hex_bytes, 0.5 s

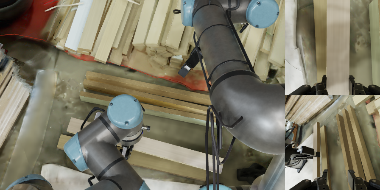R 119 1077 547, -56 67 -49, 26 70 66, 42. L -33 1172 369, 2 100 9, 27 -9 96, 43. Camera 1263, 0 92 40, 100 0 0

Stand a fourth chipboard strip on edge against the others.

800800800800800800865789DBC8A02087898D1F7A
